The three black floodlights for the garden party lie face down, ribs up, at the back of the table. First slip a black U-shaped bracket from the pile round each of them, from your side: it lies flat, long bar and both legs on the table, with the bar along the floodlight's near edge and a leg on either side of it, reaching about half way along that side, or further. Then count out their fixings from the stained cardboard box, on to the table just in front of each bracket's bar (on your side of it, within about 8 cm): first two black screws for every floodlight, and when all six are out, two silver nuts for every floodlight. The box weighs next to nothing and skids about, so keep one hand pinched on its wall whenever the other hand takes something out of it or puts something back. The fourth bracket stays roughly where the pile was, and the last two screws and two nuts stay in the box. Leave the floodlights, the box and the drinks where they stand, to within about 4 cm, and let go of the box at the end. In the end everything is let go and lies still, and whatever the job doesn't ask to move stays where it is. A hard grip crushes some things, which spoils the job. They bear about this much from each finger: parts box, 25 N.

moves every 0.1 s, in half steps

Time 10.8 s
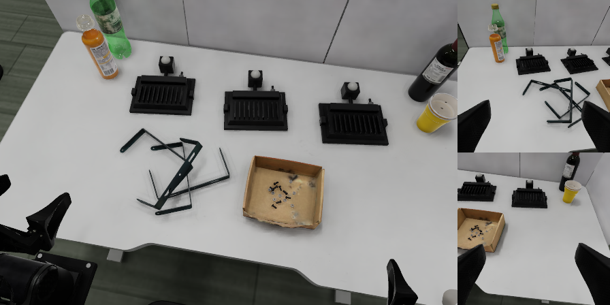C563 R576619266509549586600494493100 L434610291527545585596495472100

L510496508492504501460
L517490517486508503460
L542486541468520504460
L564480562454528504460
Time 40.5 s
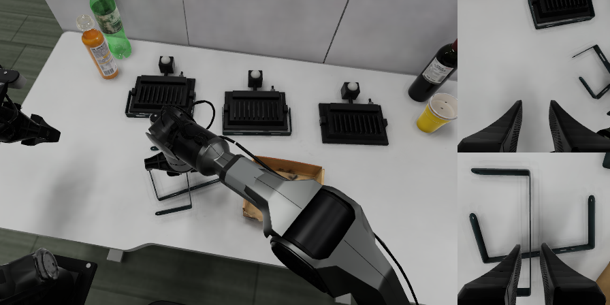C563 R480661322495598517598502519020 L417636328529591530594480471029

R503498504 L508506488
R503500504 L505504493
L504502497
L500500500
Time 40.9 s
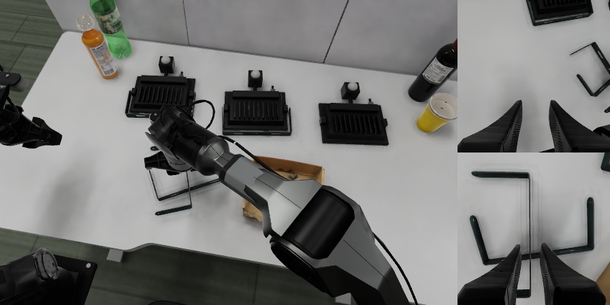C563 R480661322495598518598501519020 L418636327529591528593479471029

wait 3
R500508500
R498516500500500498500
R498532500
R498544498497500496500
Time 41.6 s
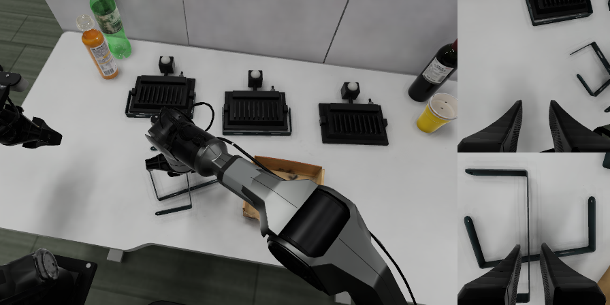C563 R481664322497599517598500519020 L418636327530591528593479471029

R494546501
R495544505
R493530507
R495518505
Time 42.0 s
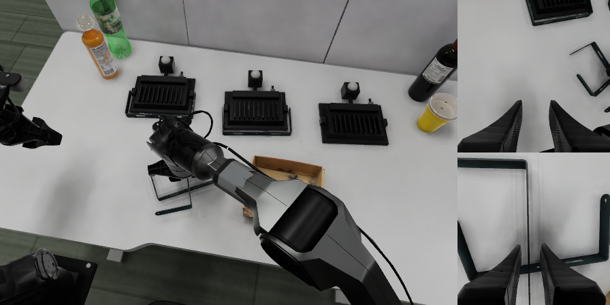C563 R481670322499599515598498519020 L418636327530591528593479471029

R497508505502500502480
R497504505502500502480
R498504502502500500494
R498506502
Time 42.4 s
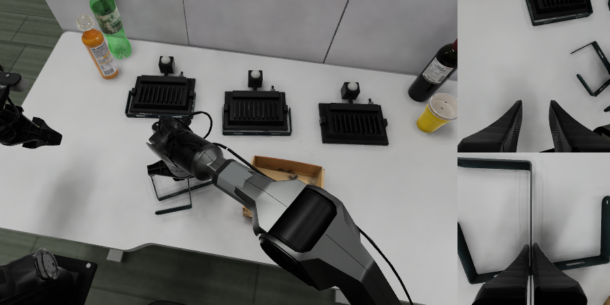C563 R480671323498599516598498519002 L418636327530591528593479471029

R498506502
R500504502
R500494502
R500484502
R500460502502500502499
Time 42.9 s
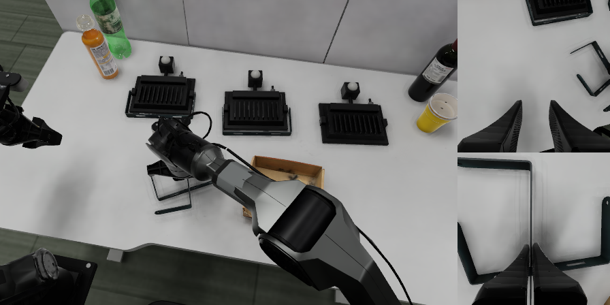C563 R480671323498599517598498519002 L418636327530591528593479471029

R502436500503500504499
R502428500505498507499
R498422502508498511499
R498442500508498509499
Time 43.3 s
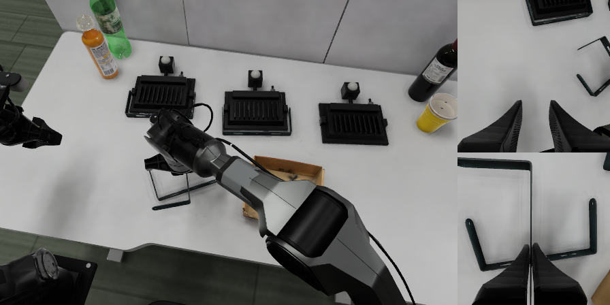C563 R480663323496598519598500518002 L418636327530591528593479471029

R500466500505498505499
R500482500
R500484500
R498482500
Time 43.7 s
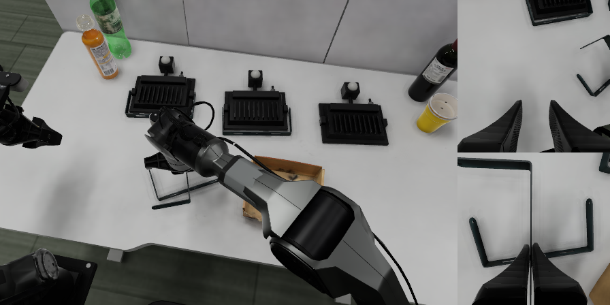C563 R480661323496598519598501518002 L418636327530591528593479471029

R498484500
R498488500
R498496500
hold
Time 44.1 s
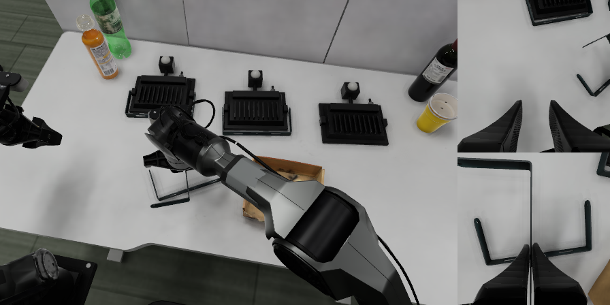C563 R480659323494598520598502519002 L418636327530591528593479471029

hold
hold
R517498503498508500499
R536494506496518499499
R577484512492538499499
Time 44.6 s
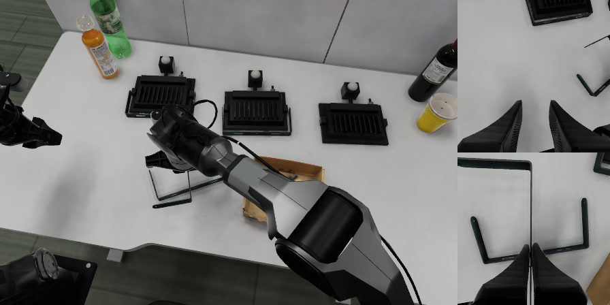C563 R481659322495598520598501518002 L418636327530591528593479471029

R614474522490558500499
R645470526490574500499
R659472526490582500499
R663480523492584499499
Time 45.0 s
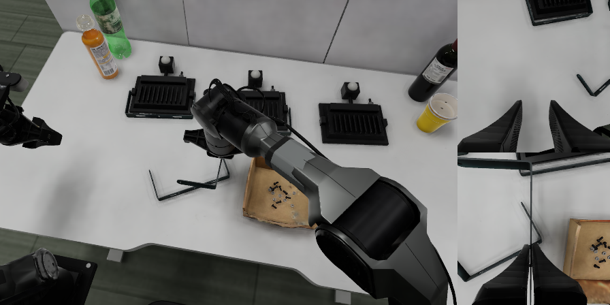C563 R504653328501598517597503478002 L418636327530591528593479471029

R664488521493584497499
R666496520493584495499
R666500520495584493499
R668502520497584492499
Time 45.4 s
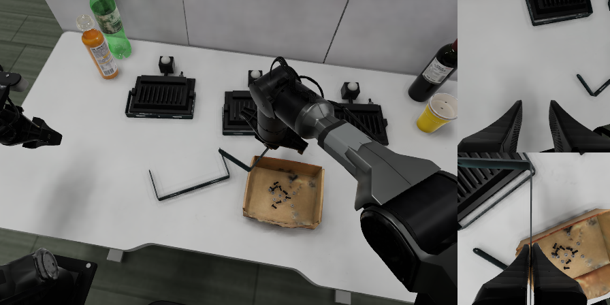C563 R531652333510599513577501436002 L418636327530591528593479471029

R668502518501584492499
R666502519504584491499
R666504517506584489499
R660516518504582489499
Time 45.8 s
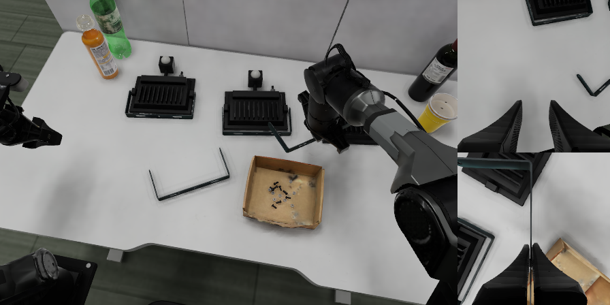C563 R557652337520597510541501409002 L418636327530591528593479471029

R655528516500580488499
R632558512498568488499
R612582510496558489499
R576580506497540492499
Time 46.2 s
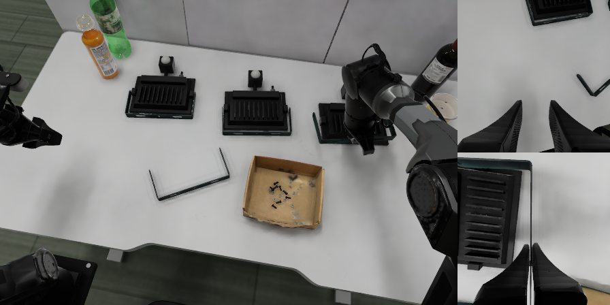C563 R579661339528596501505499400002 L418636327530591528593479471029

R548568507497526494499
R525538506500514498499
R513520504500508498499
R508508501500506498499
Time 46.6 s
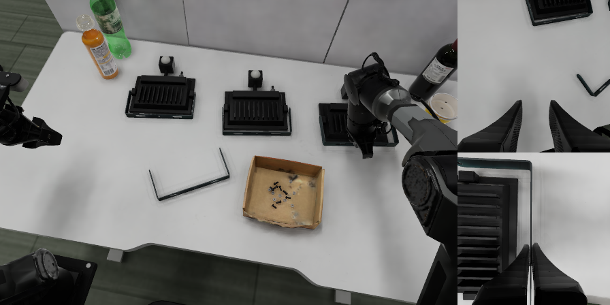C563 R582666340529596500499500400002 L418636327530591528593479471029

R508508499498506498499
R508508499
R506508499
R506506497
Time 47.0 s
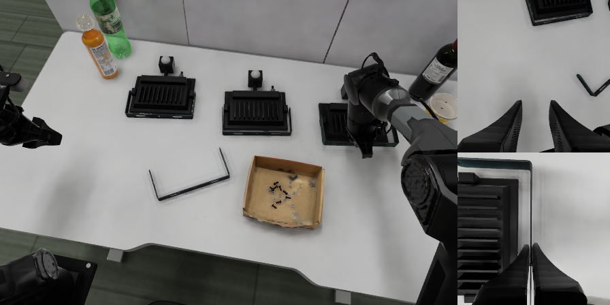C563 R582667341529596500498500400002 L418636327530591528593479471029

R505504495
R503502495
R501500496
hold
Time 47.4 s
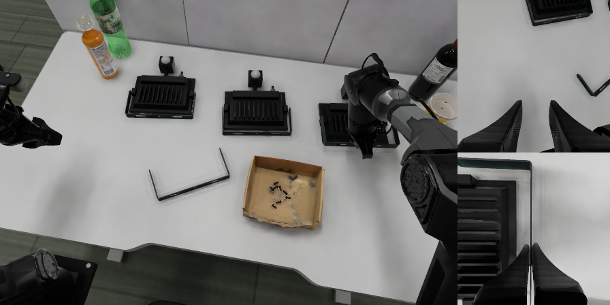C563 R583667340530595498497499400002 L418636327530591528593479471029

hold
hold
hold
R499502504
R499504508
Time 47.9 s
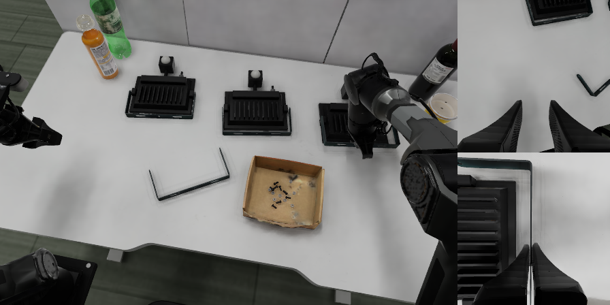C563 R583667341530595498497499400002 L418636327530591528593479471029

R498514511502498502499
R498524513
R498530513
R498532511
